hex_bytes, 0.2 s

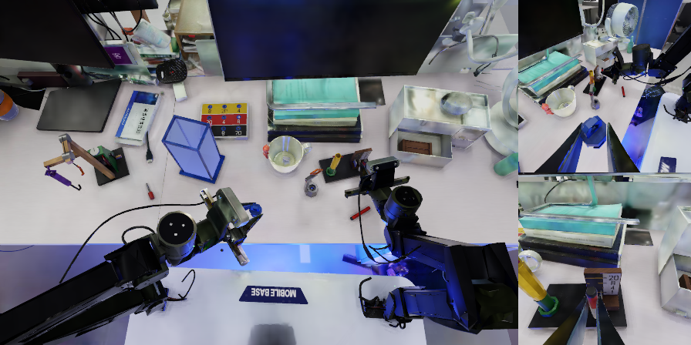R 263 790 344, -20 30 93, 98 -1 22, 9. L -34 619 171, 80 34 49, 52 -1 -85, 25. Camera 866, -4 92 38, 100 4 0

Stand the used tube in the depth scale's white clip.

80780087D7FE81E7F8FFF800800800800800800FFF
